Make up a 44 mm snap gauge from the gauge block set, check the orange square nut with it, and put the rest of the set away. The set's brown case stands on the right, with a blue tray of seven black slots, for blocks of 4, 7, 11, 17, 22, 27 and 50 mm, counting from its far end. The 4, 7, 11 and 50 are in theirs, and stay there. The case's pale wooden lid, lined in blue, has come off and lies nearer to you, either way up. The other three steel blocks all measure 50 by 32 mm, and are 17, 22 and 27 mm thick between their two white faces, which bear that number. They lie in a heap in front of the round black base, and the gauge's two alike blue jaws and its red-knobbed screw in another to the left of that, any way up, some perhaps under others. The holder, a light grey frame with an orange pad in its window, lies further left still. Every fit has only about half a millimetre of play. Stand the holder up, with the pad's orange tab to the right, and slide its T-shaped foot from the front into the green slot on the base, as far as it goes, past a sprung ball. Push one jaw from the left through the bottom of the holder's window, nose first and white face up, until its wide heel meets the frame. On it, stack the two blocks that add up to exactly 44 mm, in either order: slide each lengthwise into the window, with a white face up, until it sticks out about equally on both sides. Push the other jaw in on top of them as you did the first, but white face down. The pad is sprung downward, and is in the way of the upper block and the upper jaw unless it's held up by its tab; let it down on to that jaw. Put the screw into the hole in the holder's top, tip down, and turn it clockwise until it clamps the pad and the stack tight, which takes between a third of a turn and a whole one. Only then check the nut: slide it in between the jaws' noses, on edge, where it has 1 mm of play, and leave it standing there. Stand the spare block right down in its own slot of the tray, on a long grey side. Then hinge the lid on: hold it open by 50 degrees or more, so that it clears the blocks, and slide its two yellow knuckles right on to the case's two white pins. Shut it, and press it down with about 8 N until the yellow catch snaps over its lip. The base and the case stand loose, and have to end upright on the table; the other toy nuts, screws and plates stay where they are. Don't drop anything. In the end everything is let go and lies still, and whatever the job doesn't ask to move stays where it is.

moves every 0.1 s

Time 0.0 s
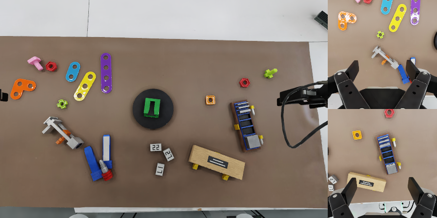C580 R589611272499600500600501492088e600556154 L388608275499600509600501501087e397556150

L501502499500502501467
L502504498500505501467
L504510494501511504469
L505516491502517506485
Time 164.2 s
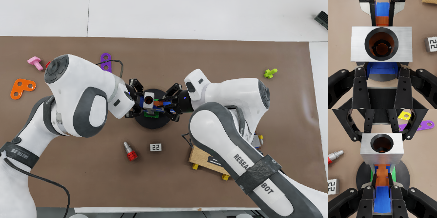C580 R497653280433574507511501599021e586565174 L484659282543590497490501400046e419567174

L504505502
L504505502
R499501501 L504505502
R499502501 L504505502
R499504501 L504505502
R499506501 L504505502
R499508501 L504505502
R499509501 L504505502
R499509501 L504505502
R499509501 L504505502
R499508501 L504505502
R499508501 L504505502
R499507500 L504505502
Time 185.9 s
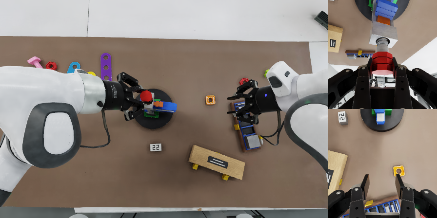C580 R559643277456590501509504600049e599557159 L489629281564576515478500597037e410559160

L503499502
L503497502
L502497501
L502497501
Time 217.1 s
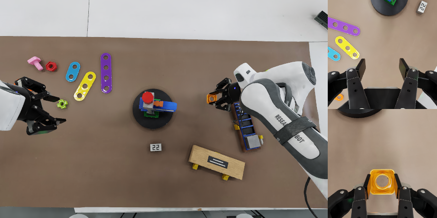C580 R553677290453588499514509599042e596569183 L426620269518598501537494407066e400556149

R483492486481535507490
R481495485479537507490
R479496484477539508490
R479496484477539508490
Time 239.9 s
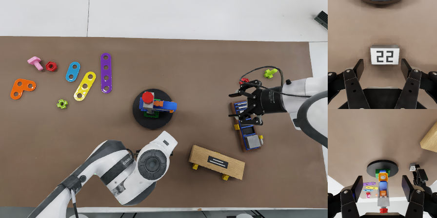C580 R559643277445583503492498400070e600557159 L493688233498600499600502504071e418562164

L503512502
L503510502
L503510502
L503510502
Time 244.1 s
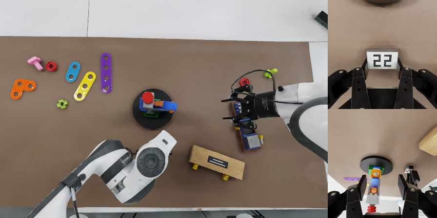C580 R552643272442582502508508401058e600556155 L493688233499600497600501504051e418562164

R454484448524470507500 L504462502500513494490
R450483442527467508500 L504461502499518491490
R448482439530466508500 L504464501499525488490
R448483439531465508500 L503468501498531485490
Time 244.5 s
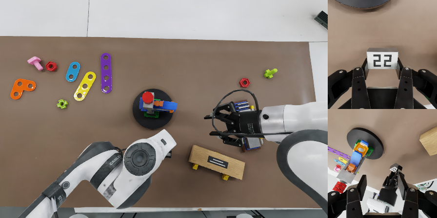C580 R536639257435576502539535415058e600554143 L493678234508599494598491485051e415560160

R449485441531467507500 L503472501499536483490
R450487443531469507500 L502475500500538481490
R452492451527473506500 L502477500502539479490
R455497458524477506500 L502478500503539478490
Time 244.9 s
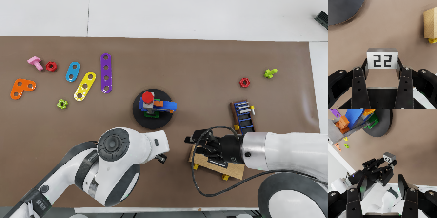C580 R520636241430571502559559444058e602554132 L494672234524596485581471449051e413559157

R460503469518483505500 L502478500505539477490
R464507478514487504500 L501477500506538477490
R472510488509492503500 L501477501508537475490
R477511495505495502500 L501476502509536474490
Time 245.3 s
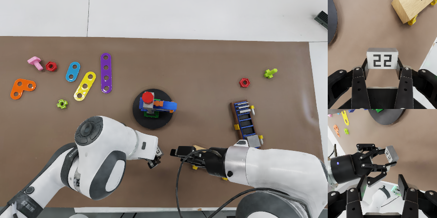C580 R510639234428569503563567460058e602554130 L494667233540588475545458421051e411558156

R482509500503497502500 L502475504511535473490
R485507503 L502475505512534472490
R488505504 L503476505513531473490
R490503505 L503477505513528474490
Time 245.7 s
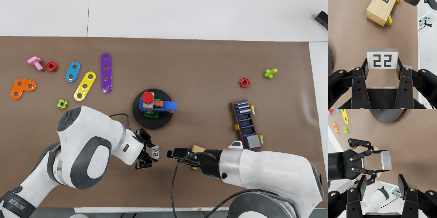C580 R508641233428569503563568462058e602554131 L494660232553578467502461408051e409558157

R491501505 L503481505511523478490
R491500504 L503484505509519481490
R491499504 L503488506507513486490
R491499504 L504492507505509489490
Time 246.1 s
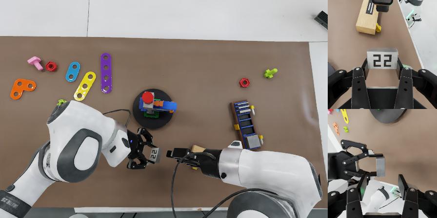C580 R507641233427569503563568462058e601554131 L494656232560571463477471407051e408558157

R492500504 L504496507503505493490
R493499505 L504498507501502496490
R495499505 L504499507
R497498504 L504499508
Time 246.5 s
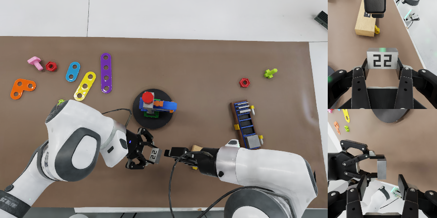C580 R505642234427568502563569463058e601554133 L494655232561570463473474407051e408558157

R499499502 L504500508
L504500507
R502499499 L503502506
R502499498 L502502504
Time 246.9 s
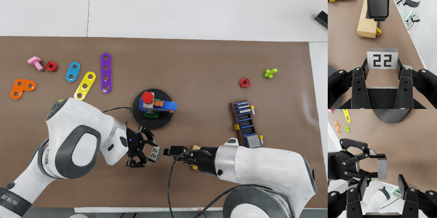C580 R505642234427568502563569463058e600554133 L494655234562569463473474407051e408559159

R502499498 L501502502
R502499498
R502499498
R502499498 L500498498
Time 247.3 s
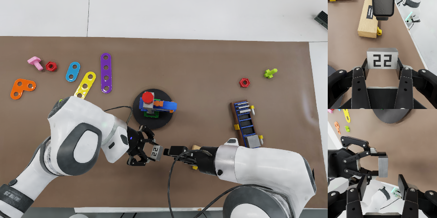C580 R505641235427568502563569463058e600554133 L495655234562568462473474407051e408559160

R502499498 L499498498
R502499498 L499499498
R502499498 L499499498
R502499498 L499499498
R502499498 L499499498
R502499498 L499499498
R502499498 L499499498
R501499498 L499499498
R501499498 L499499498
R501500497 L499499498
R501500497
R501500498
hold
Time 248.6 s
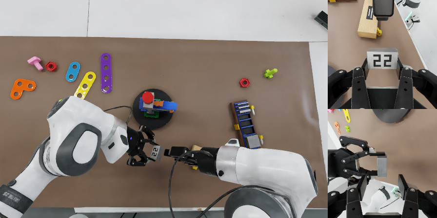C580 R506641234427568502563569463058e601554133 L495655234562569462473474407051e408559160

hold
L499502499
L499502499
hold
hold
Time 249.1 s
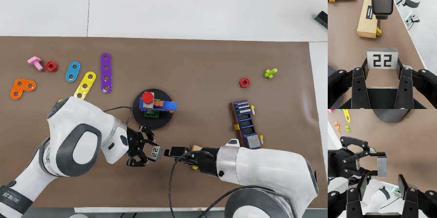C580 R506641234427568502563569463058e601554133 L495655234562569462473474407051e408559160

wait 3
R497501501
R495501501
R490503502500501499500
R486505503
R482509505
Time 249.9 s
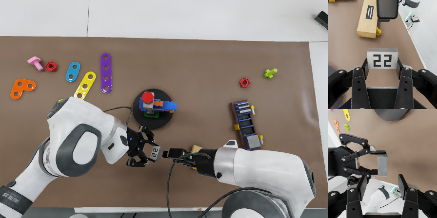C580 R504641233427568502563569464058e600554133 L495655234562569462473474407051e408559159

R479512507
R479516509
R478518510
R479519510
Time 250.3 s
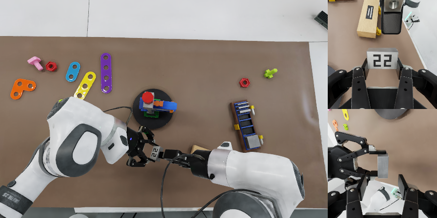C580 R501644232427569503563568463058e599554134 L495655234562569462473474407051e408559159

R478518511
R480517510
R483516510
R486514510
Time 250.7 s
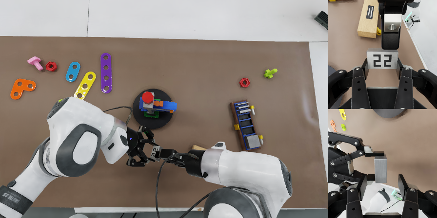C580 R498648232427569502563568462058e597554137 L495655234562569462473474407051e408559159

R488512510
R489509510
R489506509
R489505509
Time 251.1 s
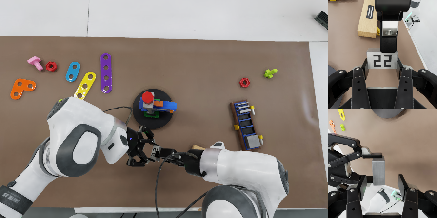C580 R498649232427569502563568462058e596554138 L495655234562569463473474407051e408559159

R489505509
R490505508
R493505507
R497503505
